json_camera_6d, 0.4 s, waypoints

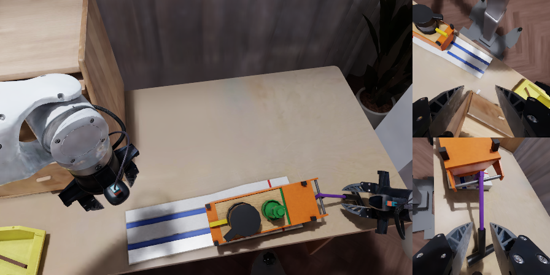R 374 158 804, -56 7 82, 10 -98 16, 33. L -184 109 603, 0 54 84, -74 57 -37, 59. Camera 817, 0 -55 -84
{"right": {"position": [0.374, 0.158, 0.804], "rotation": [-0.819, -0.169, -0.548, 0.099, -0.983, 0.156], "gripper": 0.033}, "left": {"position": [-0.184, 0.109, 0.603], "rotation": [0.677, 0.616, -0.402, -0.736, 0.569, -0.367], "gripper": 0.059}}

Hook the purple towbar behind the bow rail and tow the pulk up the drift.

{"right": {"position": [0.387, 0.129, 0.745], "rotation": [-0.818, -0.165, -0.552, 0.098, -0.984, 0.149], "gripper": 0.034}, "left": {"position": [-0.184, 0.109, 0.603], "rotation": [0.678, 0.616, -0.402, -0.735, 0.570, -0.367], "gripper": 0.060}}
